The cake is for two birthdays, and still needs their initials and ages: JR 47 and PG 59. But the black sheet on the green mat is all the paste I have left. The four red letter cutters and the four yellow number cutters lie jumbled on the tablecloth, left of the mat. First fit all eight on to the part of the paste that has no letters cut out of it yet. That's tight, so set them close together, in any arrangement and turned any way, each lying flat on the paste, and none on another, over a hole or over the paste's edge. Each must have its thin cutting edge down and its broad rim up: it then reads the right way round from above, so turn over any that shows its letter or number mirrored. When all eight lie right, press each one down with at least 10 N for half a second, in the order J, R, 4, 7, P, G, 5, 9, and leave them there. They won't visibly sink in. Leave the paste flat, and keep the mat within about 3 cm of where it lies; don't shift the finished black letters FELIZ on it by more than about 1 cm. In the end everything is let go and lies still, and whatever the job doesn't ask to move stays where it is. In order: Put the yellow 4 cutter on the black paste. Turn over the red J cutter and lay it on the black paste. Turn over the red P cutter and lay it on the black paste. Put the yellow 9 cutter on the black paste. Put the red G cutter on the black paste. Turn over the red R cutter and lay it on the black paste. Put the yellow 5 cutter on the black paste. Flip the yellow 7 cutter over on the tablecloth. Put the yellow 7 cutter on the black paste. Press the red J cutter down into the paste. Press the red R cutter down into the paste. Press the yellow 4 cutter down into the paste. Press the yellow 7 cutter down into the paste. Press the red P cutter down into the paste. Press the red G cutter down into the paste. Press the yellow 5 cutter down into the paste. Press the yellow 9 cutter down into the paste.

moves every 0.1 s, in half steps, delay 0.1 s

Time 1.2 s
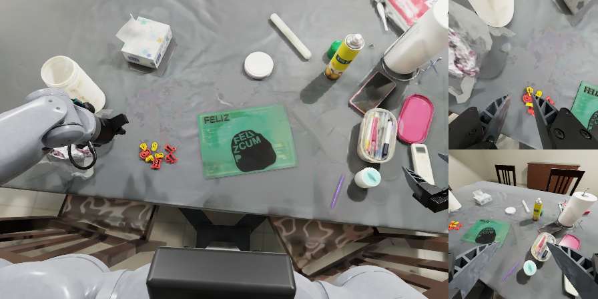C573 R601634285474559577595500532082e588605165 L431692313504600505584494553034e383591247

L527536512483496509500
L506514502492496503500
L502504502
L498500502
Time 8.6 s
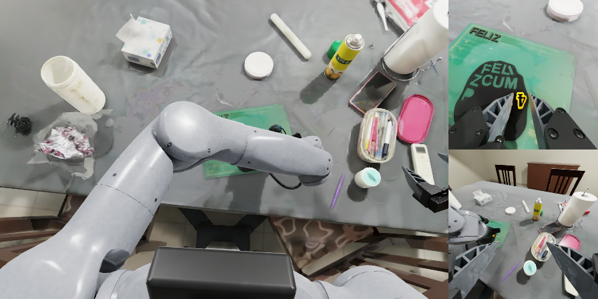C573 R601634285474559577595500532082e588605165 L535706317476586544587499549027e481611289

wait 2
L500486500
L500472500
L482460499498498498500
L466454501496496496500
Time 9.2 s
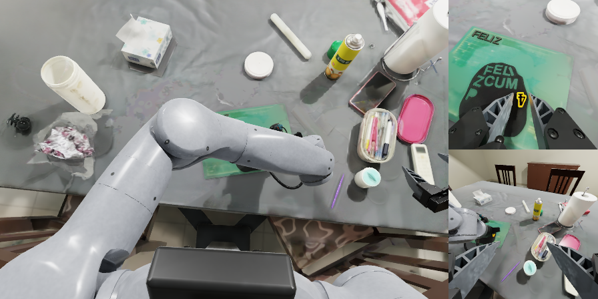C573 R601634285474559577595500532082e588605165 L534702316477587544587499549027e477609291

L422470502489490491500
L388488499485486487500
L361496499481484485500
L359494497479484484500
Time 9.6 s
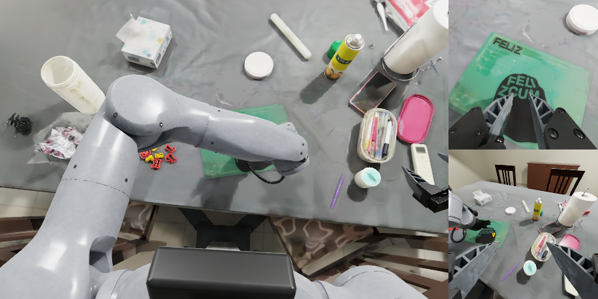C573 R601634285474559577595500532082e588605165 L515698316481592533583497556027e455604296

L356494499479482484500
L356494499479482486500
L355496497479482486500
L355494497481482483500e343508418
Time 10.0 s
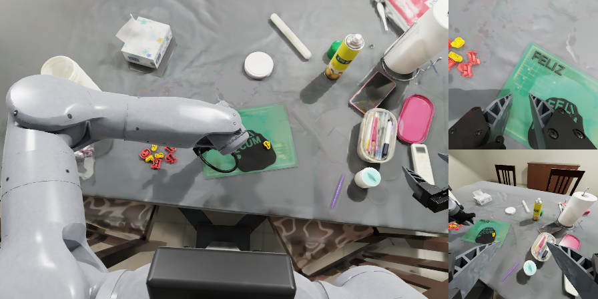C573 R601634285474559577595500532082e588605165 L486698315489598516576498565027e423603290

L356494499481480483500e358510405
L357498493479480486500
L392504499485484489500
L424510502491488493500
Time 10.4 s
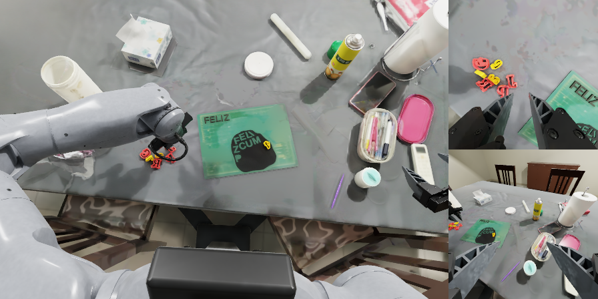C573 R601634285474559577595500532082e588605165 L460697314498600502569500573027e400603276

L462520501496494496500e482520471
L484528501e497532484
L500522494
L502508496
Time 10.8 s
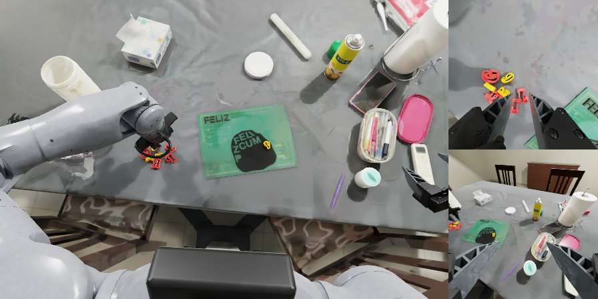C573 R601634285474559577595500532082e588605165 L455702314500600500567500574027e396605271

hold
hold
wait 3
L500508502
L500518502
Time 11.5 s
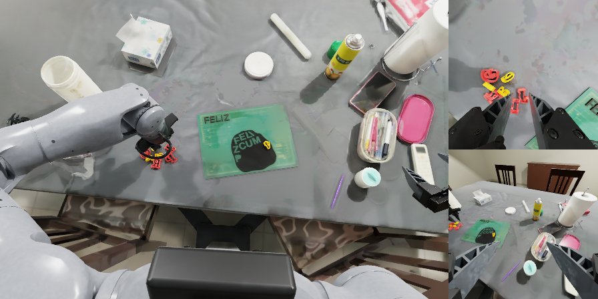C573 R601634285474559577595500532082e588605165 L455702314500600500567500574027e397606271

L502522498
L500522496
L500518498e504524494
L500514498e501526490
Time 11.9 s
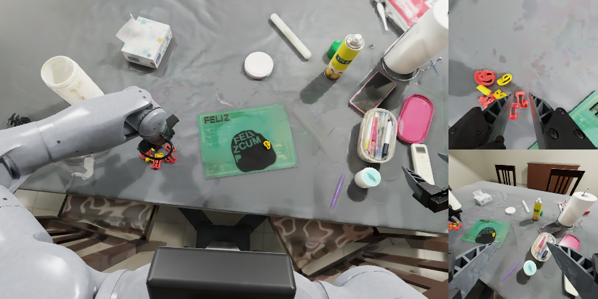C573 R601634285474559577595500532082e588605165 L455706315500600501567500574027e398608271

L504508494
L502504496
hold
hold
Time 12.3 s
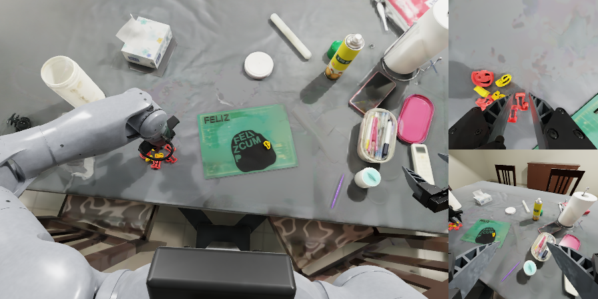C573 R601634285474559577595500532082e588605165 L456707314500600500567500574027e398611270

L500500498500500500494
L500500498500500500494
L500500500500500500488
L500500500500500500488
L500500500500500500490
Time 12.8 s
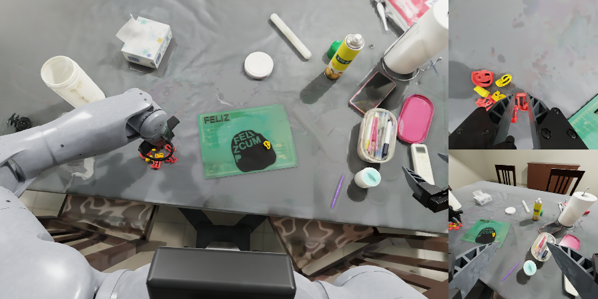C573 R601634285474559577595500532082e588605165 L456707314500600500567500574018e398611270

L500500500500500500490
L500500500500500500494
L500500500500500500494
L500500500500500500494
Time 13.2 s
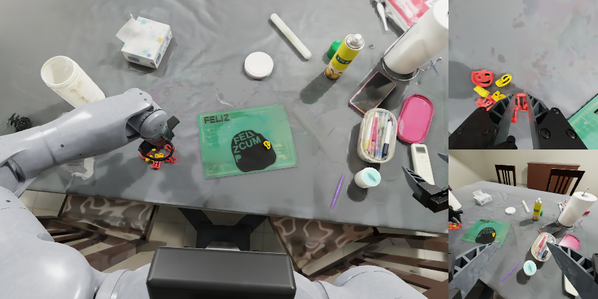C573 R601634285474559577595500532082e588605165 L456707314500600500567500574018e398611270

L500500500500500500504
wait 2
R490502503500496502460 L500484500
R480502504500492504460 L500470500
R439506511501478512472 L511442507507502487500
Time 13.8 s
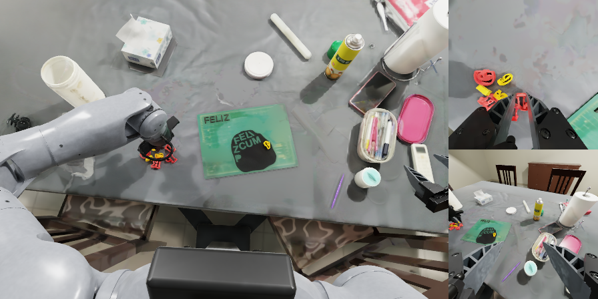C573 R600635286471558576594501535050e590605166 L456705314500600500567500574018e396609268

R405510518502464520491 L519420511512504475500
R375514524502454524500 L534410519526508452500
R360516527504450528500 L550410526537512431500
R322520532503440536500 L561400507537516411500e447466392
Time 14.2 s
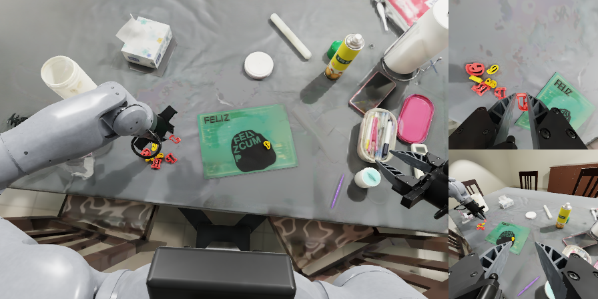C573 R576637290441549564578515561041e599605176 L465687318535592516566463566018e388603258

R292524538499432542500 L574386496536522399500e465476414
R280528539499432544500 L580384474524526396500
R306522531501438538500 L589386459514530397500
R375526516497458518500 L552440476505518441500
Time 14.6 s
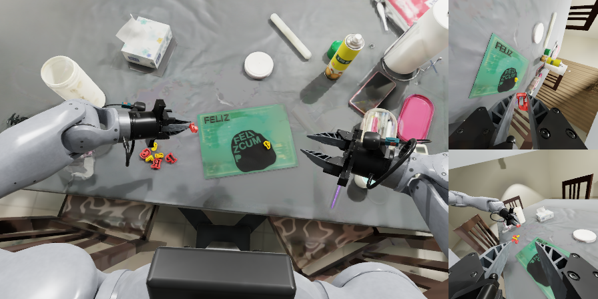C573 R535640298407520532537533587041e615599207 L484659314593534517524412542018e383602247

R401530516495468510500 L546462470497516460500
R426524508494476506500 L530470480500512474500
R402536504493470511500 L544462468499518466500
R389530513494470521500 L538458475499516466500
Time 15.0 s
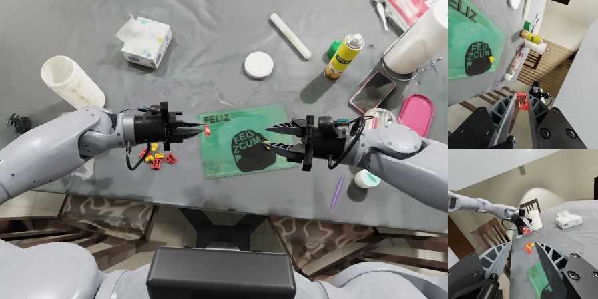C573 R518642303402510517519537591041e615585245 L492651309599510506507409540018e386607251

R378538506493466519500 L531476482498510478500
R418528500495478512500 L511490493499504492500
R454518498496486506500 L504498498
R482508499498494504500
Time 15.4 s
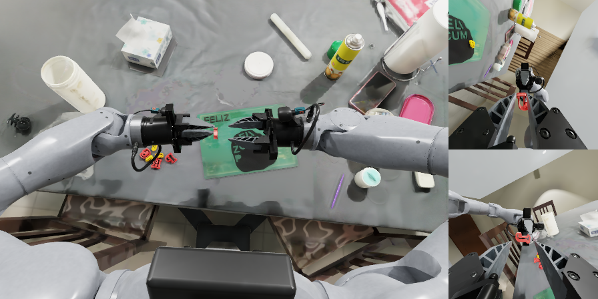C573 R502647304400501500500541591041e604588268 L496648306600501501500409541018e388611253

R492502501
R498502498
hold
hold
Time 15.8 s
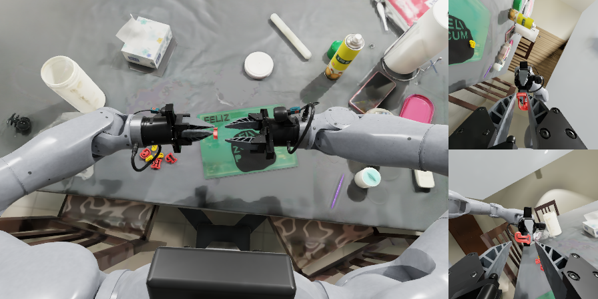C573 R501647304400500499499541591041e603590270 L496648306600501501500409541018e388611253

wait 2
R492498499502502500500
R484498499504502500500
R478498496
R474498496502500500500
R478498496
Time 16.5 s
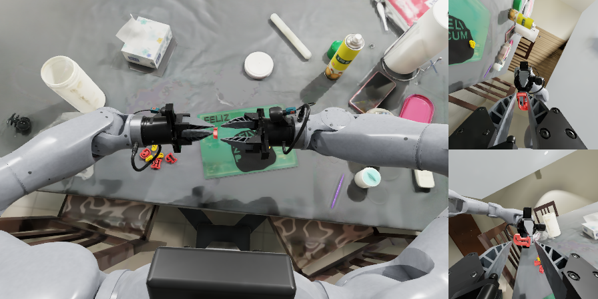C573 R497647304400500501501539592041e602590271 L496648306600501501500409541018e388611253

R484498495
R492500499
R496500498
hold
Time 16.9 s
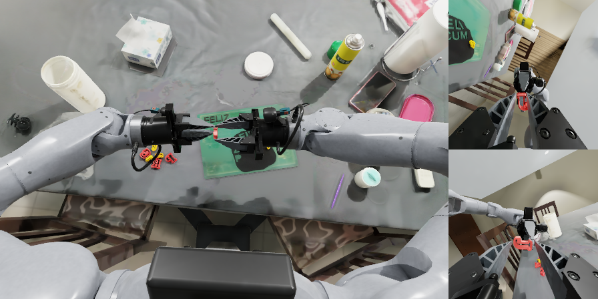C573 R495647304400500500500539592041e601590272 L496648306600501501500409541018e388611253

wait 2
R500500498500500500494
R500500500500500500494
R500500500500500500488
R500500500500500500488
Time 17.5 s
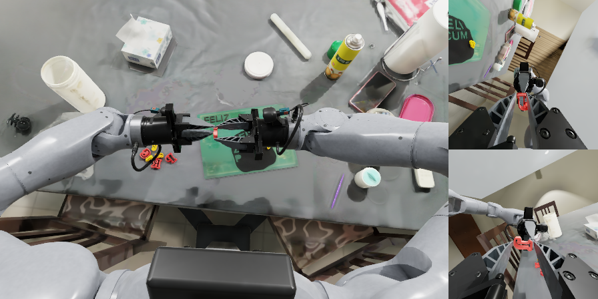C573 R495647304400500500500539592032e601590272 L496648306600501501500409541018e388611253

R500500500500500500488
R500500500500500500488
R500500500500500500494
R500500500500500500494
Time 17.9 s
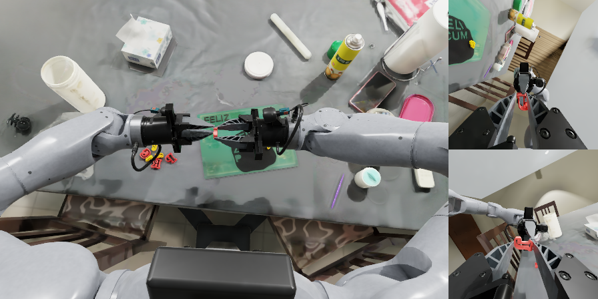C573 R495647304400500500500539592031e601590272 L496648306600501501500409541018e388611253

R500500500500500500494
R500500500500500500504
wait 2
L500500500500500500514
L500500500500500500512
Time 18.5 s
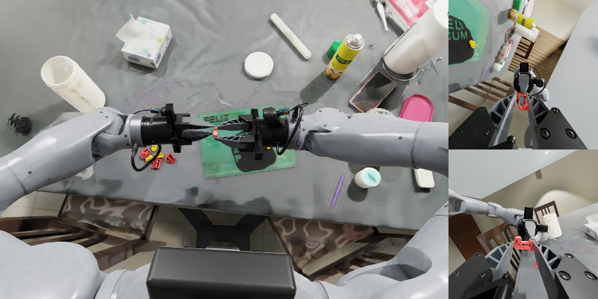C573 R495647304400500500500539592031e601590272 L496648306600501501500409541022e388611253

L500500500500500500507
hold
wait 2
L488500501
L476500500
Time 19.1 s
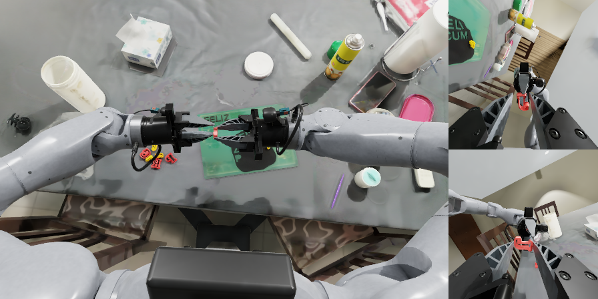C573 R495647304400500500500539592031e601590272 L496648306600500500500409541029e387610253

R506510500499502490500 L456510501499498510500
R514522499497504482500 L446520500500498520500
R540550497490512455500 L448540496500496548500
R560578495484518429500 L451560494498494572500
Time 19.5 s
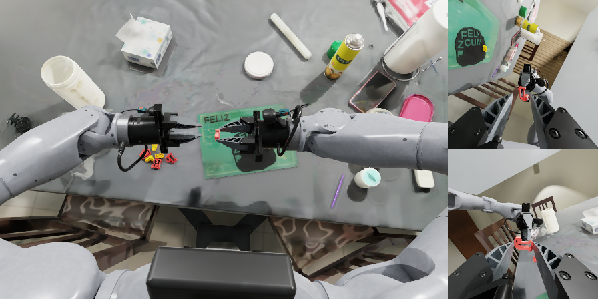C573 R498655303402519504511542590031e602585269 L486655306598520502517411543029e385605249

R572580496481520417500 L445570492495492589500
R574584496481520413500 L439584491494490599500
R574584494483518413500 L431598491490486605500
R571588490481518411500 L428608498486480607500
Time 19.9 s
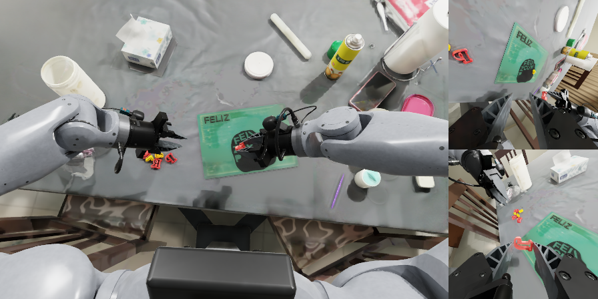C573 R515675302435575510552535578031e601573268 L471675305557582506568448552029e384599249

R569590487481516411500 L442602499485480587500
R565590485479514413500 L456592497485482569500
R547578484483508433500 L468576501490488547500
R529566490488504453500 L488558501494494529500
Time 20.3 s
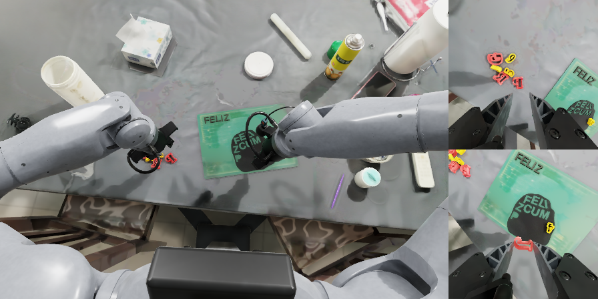C573 R529693300489599503575506566031e587569279 L459694305506600501576494565029e390606261

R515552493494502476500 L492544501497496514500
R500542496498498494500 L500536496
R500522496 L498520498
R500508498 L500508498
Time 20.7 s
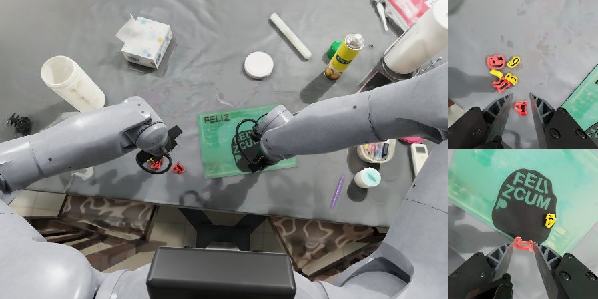C573 R531701299500600500576500565031e578574286 L458701305500600500575500566029e394610266

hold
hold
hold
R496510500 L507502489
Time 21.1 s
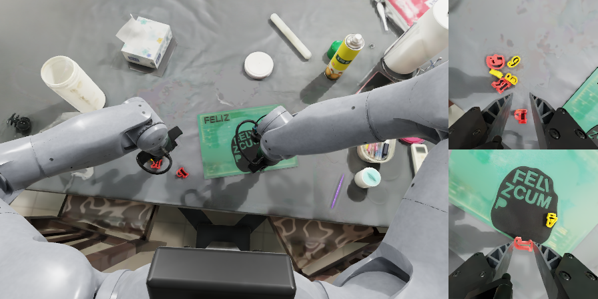C573 R531701300500600500576500565031e578575286 L458701305500600500575500566029e394610266

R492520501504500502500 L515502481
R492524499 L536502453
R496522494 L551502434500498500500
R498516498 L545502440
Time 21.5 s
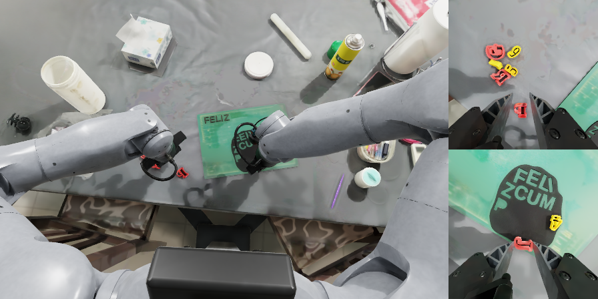C573 R530705299499600502576500565031e577577287 L464702298499600501574500568029e395611267

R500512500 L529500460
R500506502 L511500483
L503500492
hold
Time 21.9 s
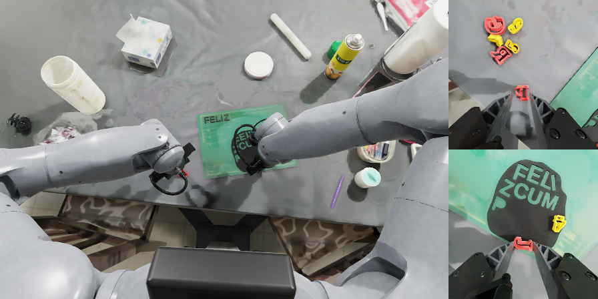C573 R530706300499600502576500565031e577579288 L467702293500600501574500567029e396613267

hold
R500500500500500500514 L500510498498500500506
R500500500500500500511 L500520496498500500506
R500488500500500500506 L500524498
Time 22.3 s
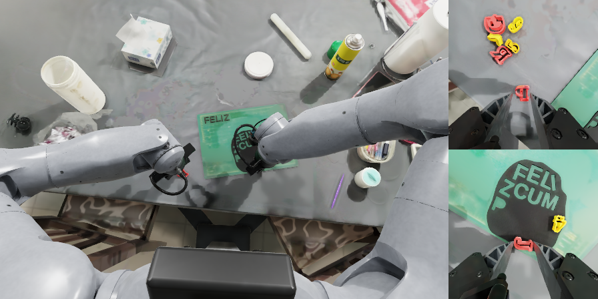C573 R530707300499600502576500565041e577578287 L467703293500600500574500567034e397614267

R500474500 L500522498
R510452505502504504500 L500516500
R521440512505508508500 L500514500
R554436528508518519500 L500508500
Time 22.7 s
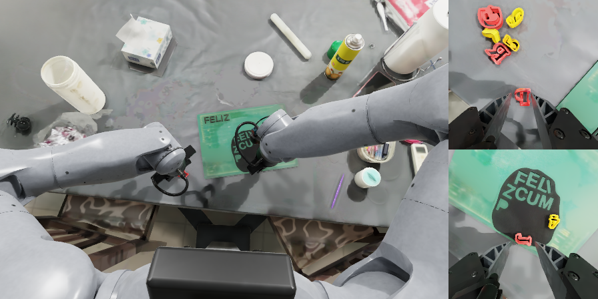C573 R531699300497600503577501564041e584574282 L467707293500600500574500567034e397615267

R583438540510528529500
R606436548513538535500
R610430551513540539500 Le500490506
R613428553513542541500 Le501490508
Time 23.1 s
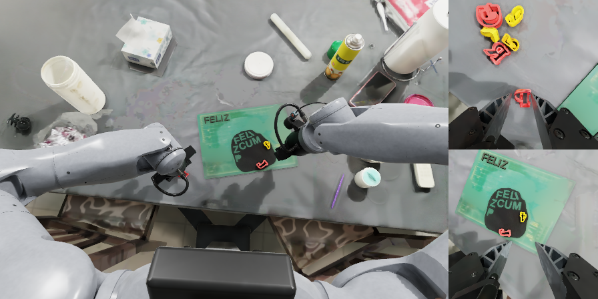C573 R549686308474596512586517549041e604571261 L467708292500600499574501567034e398615268

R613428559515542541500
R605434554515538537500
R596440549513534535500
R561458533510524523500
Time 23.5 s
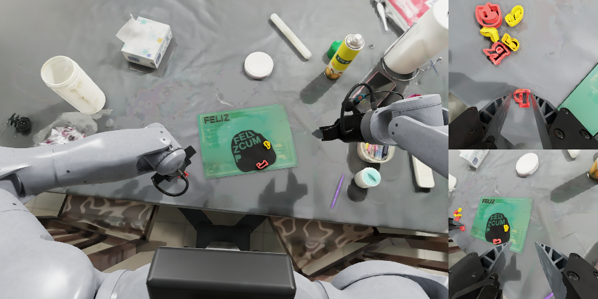C573 R570673318455585528588537530041e618578237 L467707292500600500574500567034e398614268

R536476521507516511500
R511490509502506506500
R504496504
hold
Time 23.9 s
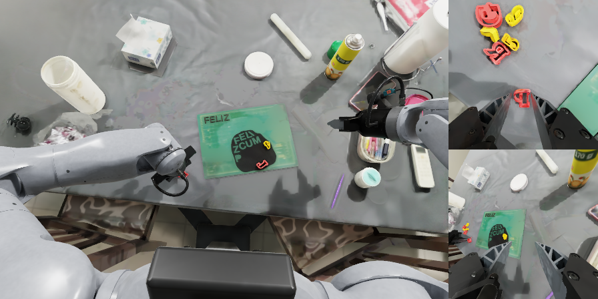C573 R574671320453582534588540525041e620584230 L467707292500600500574500567034e398614268

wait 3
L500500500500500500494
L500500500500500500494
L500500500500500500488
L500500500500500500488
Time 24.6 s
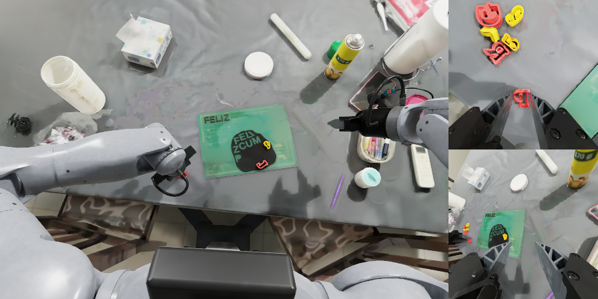C573 R574670321453582534588541524041e620584230 L467707292500600500574500567029e398614268

L500500500500500500488
L500500500500500500494
L500500500500500500494
L500500500500500500494
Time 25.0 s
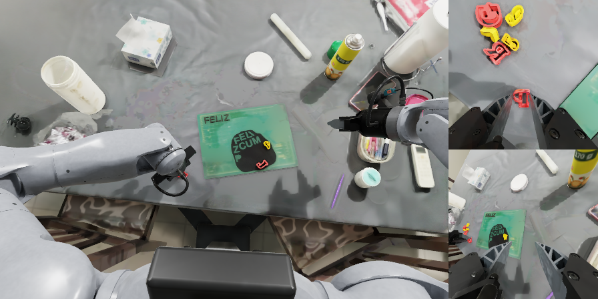C573 R574670320453582534588541524041e620584230 L467707292500600500574500567029e398614268

L500500500500500500504
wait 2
R492498499502498504500 L500486500
R482496495504494506500 L500472500
R447486490513486515500 L508442505503502488500
R416476483520478526500 L517420509506504475500
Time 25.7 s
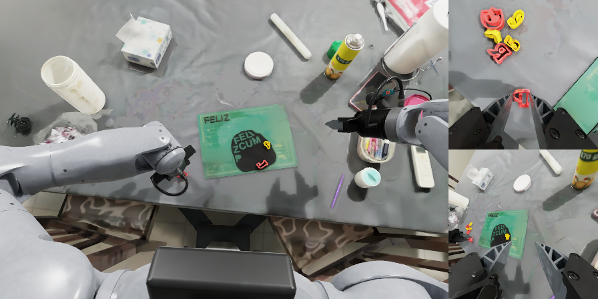C573 R569669320447577535584544531041e620584229 L468702292503600499574498567029e394611265

R394470474523470534500 L534404519512508445500
R385468471525466536500 L550398526514512421500
R381470467525464534500 L542394529515510413500
R381474463523464534500 L544394529515510411500
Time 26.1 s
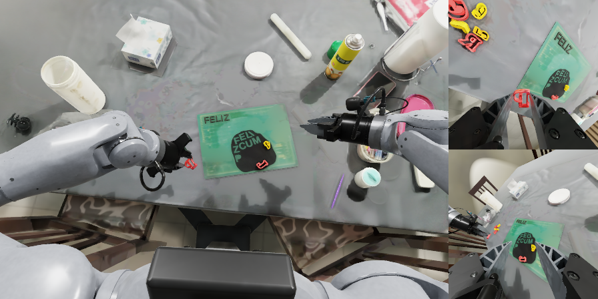C573 R546660316421552533561554558041e619584234 L481680297555583505567452557029e385602253

R379476461523464534500 L542396529515510411500
R377478462523464534500 L544398529515512409500
R377478462523462534500 L542406525511514413500
R377478462525462534500 L544414523510514419500
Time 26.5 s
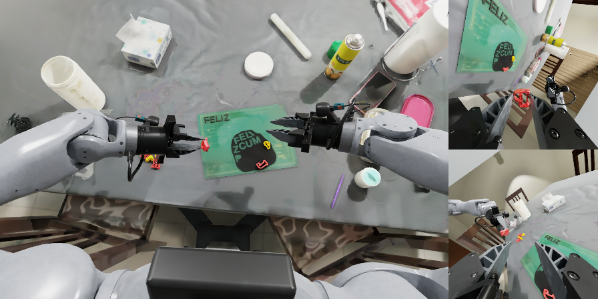C573 R521652309405523519528551581041e614584251 L491656302596528504523413544029e384602247

R387480465523466532500 L533444515508508445500
R395482468518470529500 L521474506504504470500
R430492479512480519500 L508490501501502488500
R461498485505488510500
